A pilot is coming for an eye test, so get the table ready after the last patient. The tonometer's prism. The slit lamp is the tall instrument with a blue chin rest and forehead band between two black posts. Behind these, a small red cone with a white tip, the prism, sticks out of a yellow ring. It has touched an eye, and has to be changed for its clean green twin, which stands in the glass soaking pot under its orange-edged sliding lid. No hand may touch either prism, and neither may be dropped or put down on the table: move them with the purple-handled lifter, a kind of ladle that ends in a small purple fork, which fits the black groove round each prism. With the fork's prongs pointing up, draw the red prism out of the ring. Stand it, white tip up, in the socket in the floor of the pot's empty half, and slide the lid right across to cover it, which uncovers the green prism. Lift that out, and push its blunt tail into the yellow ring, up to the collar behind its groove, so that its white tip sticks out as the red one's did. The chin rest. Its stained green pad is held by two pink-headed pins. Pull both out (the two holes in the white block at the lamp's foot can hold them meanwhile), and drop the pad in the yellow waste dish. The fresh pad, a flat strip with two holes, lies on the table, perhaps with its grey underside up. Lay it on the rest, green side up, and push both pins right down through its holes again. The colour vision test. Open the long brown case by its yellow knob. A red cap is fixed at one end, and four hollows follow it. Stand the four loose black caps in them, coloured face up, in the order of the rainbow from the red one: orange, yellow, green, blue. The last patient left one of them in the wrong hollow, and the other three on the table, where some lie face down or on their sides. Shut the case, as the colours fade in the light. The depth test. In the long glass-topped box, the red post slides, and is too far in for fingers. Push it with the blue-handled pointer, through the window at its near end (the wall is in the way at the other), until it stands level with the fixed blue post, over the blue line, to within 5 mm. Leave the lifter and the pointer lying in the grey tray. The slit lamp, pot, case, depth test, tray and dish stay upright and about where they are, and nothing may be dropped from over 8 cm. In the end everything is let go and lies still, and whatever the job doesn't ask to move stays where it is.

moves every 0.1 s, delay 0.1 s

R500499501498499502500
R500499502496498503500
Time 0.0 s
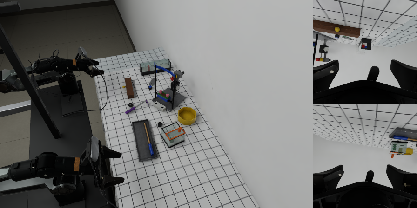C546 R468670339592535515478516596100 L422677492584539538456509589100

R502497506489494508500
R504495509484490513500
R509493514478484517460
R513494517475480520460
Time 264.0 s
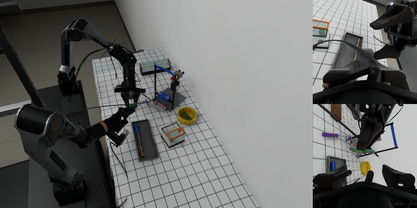C546 R470675402565528571542409498081 L471678414511554417410469468029

L510499486493493504490
L506501493496496503490
L503502496498498502490
L502503498
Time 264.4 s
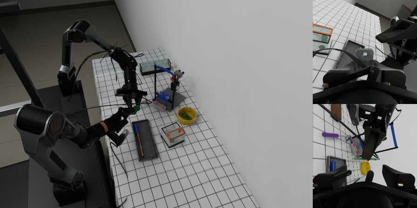C546 R470675402565528571542409498081 L474677410515548414414463464029

L501502498
L501502498
L501502498
L501501498
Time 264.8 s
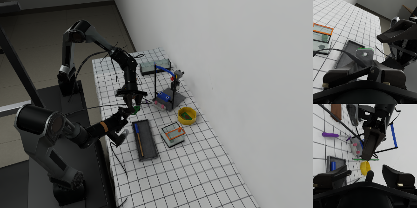C546 R470675402565528571542409498081 L474677410515548414415462464029

hold
hold
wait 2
R502500503
R504501505
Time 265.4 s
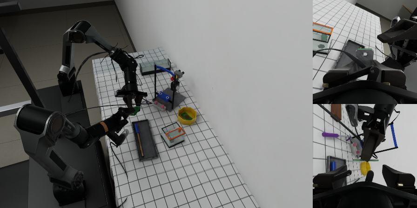C546 R470675402565528571542409498081 L474677409515548414415462464029

R508502510
R511504514
R512505516
R512505516500500501500
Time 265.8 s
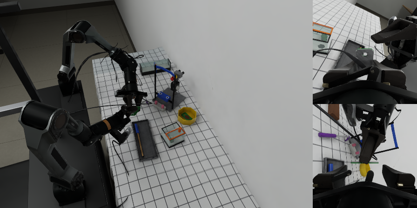C546 R473675405565528571542409497081 L474677409515548414415462464029

R510505513
R509504510
R506504506
R504503505
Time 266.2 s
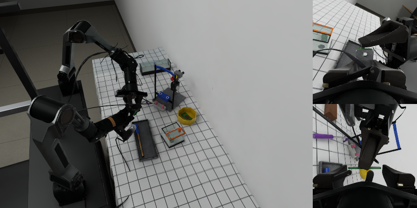C546 R476676410565528570543410497081 L474677409515548414415462464029

R501502503
hold
hold
hold
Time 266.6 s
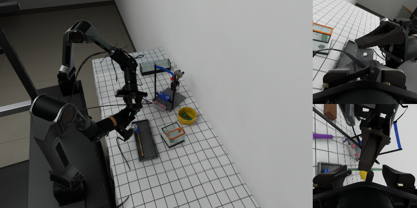C546 R477677410565529571543410497081 L474677409516548414415462464029

R500501500500500500460
R500501500500500500460
R500500500500500500460
R500500500500500500460
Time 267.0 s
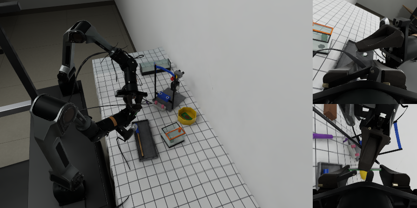C546 R477677410565529570543410497068 L474677409515548414415462464029

R500500500500500500460
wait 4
L500500500500500500514
L500500500500500500512
L500500500500500500511
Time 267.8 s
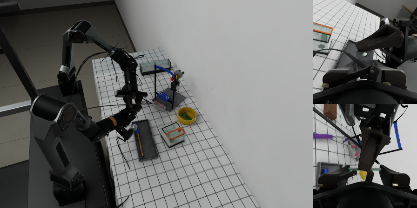C546 R477677410565529570543410497068 L474677409515548414415462464035

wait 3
L500500502
L501499503
L500497507
L499496510
L497492516
L495489520
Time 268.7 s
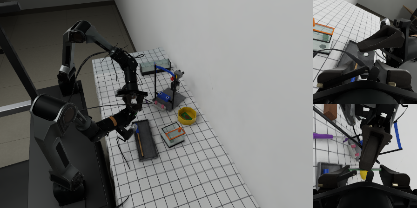C546 R477677410565529570543410497068 L475677410516548414415462463040

L493488522
L491489522
L491492517
L491496513
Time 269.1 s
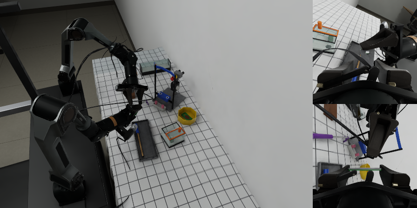C546 R477677410565529570543410497068 L475673417517547414415463463040

L492499507
L492500504
L493501503
L493501503
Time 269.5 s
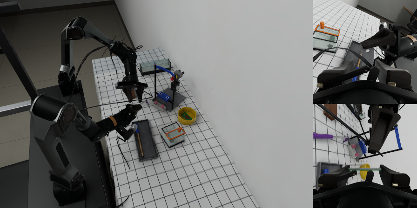C546 R477677410565529570543410497068 L475672419517547414415463463040

L493501502
L493501502
L494501502
L497501502
L499500501
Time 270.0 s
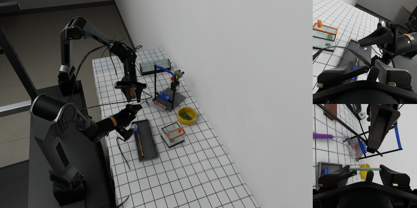C546 R477677410565529570543410497068 L473672419515548413415462464040

hold
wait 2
R501501502498499498490 L500498504501499499500
R502501504496498496490 L500497507502499498500
R506501511489496490490 L501491519504497494500
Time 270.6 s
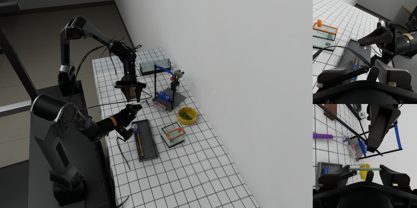C546 R477677411565529571543410498068 L472672420516548414415462464040

R510501517483494485490 L501487529507495491500
R515502524476491478490 L500482544511493486500
R519503526472489475490 L499479554514492483500
R521504528470488472490 L494478563518490480500
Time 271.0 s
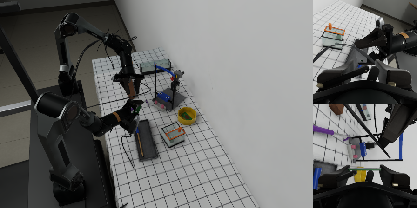C546 R480677417564530570526405517068 L472666430525552418414473457040

R521504529469486471490 L490477568521489479500
R521504529468485470490 L484479569524488480500
R521504528468485470490 L481480570526488480500
R521503526468485469490 L475483569529487482500
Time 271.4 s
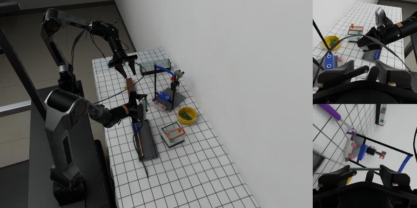C546 R487679427563534570492413549068 L467657451546560434417502444040

R521503526468484469490 L471484568531486483500
R522503525469484469490 L468487564532485485500
R523503524469483470490 L466488560532485487500
R523502523470483470490 L468491552530486490500
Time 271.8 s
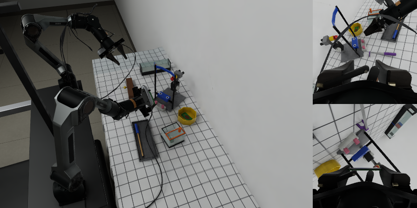C546 R494680436562537570457442569068 L456652471565567463429534438040

R522502522470483470490 L469492545528487492500
R522503521473485473490 L475494535523489495500
R522503520476486475490 L480496528519491496500
R522505520483490483490 L489497520513494497500
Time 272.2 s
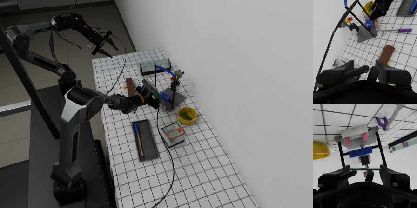C546 R501681444560540569431482570068 L445650484573568491441555441040

R523507521489494489490 L494497515510497498500
R520510520494497494490 L499497511506498498500
R518511518497499497490 L501497508505499498500
R512509510 L502498506504499498500
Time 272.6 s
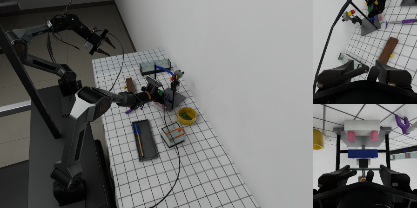C546 R507685451559541569424499565068 L442650487574567498444560443040

R508506505 L503497506503499498500
R505502501 L503497506503499498500
R504499499 L503497506503499499500
R504497499 L503497505503500499500
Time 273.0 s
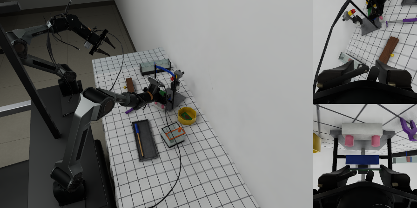C546 R509688454559542569424500565068 L442649487574567499444561444040

R503497499 L502498504
R503497499 L501498502
R503497499 L501498501
R503497499 L501498500
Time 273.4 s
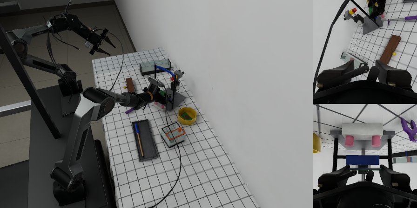C546 R509688454559542569424500565068 L442649488575567501445563445040

R502497499 L501498500
R501498500 L500498500
hold
R501498500
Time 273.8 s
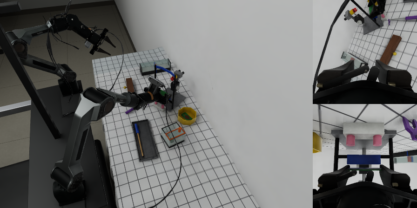C546 R510688453559542569424500565068 L442649488575566501445563445040

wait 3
R500500500
R500501500
R500502500
R501503500
R501504500
R500505500
R500505500
R500504501
R499503501
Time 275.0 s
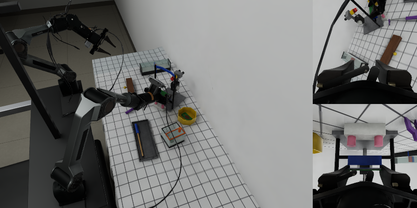C546 R510688453560541569425500566068 L443649488575566501445563445040

R499503500
R499502500
R499502501
R499502500
R499503500
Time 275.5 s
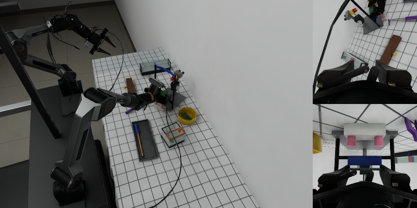C546 R510688453560541569425500566068 L442649488575566501445563445040

hold
hold
R499501500500499500514
R500501500500499500513
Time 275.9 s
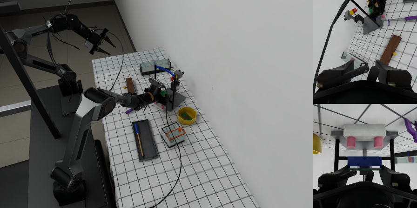C546 R510688453560541569424500565068 L442649488575566501445563445040

R500501499500500500511
hold
R501501499
R500502499
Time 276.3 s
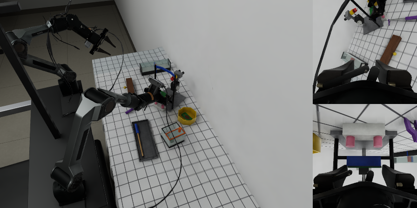C546 R510688454559540570424500565079 L442649488575566501445563445040

R500502499
hold
hold
hold
hold
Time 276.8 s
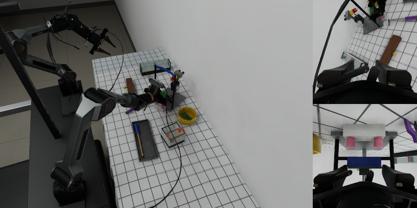C546 R510689454560541569424500565079 L442649488575566501445563445040

R498498499
R496496499
R494488496
R491479494
R484467488501498500500
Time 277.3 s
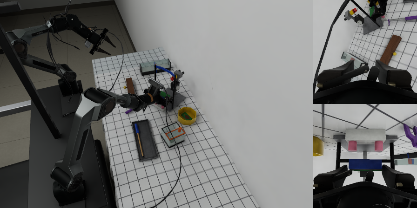C546 R510689452560542568425501566079 L442649488575566501445563445040

R477460484
R463460480500496501500
R452463479500494501500
R447471486500492501500
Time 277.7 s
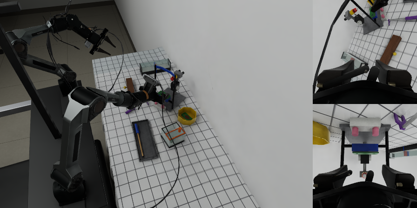C546 R503678446559541569424500565079 L442649488575566501445563445040

R446478494501490500500
R453484502501491500500
R460488506501492500500
R473489506501494500500
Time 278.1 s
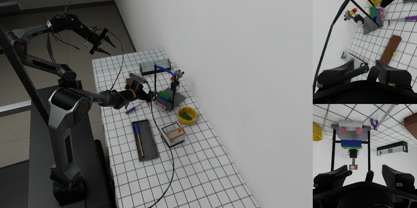C546 R487672443552542574418500558079 L442649488575566501445563445040

R482490503501496500500
R490492501
R493494501
R495495501
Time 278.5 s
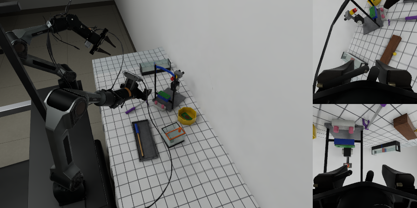C546 R483671444550541576416500555079 L442649488575566501445563445040

R495495501
R495494501
R495494501
R496495501
R497498501
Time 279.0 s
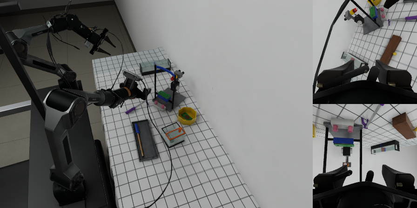C546 R482670444550541577416500554079 L442649488575566501445563445040

hold
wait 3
R505502499500501499500
R509505498
R519513496500504499460
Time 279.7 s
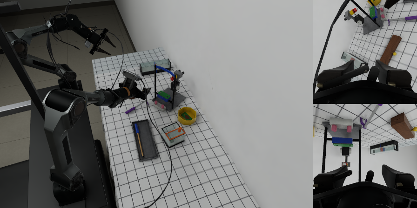C546 R481670444549541577416500554079 L442649488575566501445563445040

R528522494500506499460
R538533490500508499461
R543540488500508499481
R541540486500507499493
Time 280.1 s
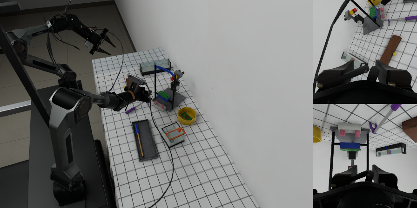C546 R489676442554541574419501559031 L442649488575566501445563445040

R537539486501506500500
R529531488501505500500
R523526490501504500500
R515518493
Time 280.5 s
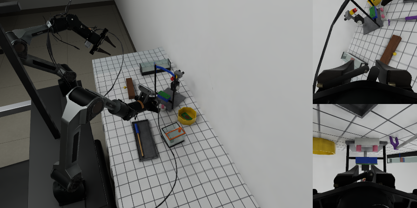C546 R500687438558542570423501564028 L442649488575566501445563445040

R510512496
R507507498
R505505499
R504504499
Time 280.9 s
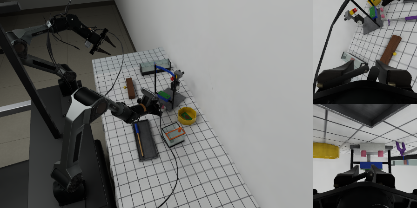C546 R502690436559542569424501565028 L442649488575566501445563445040

R503504499
R503503499
R503503500
R502502500
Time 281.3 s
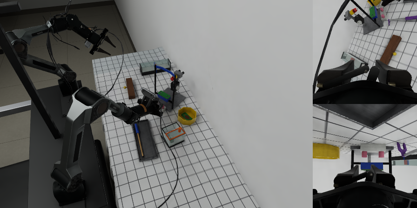C546 R503691436559541569424501565028 L442649488575566501445563445040

hold
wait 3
R502502502
R504506504
R507513507
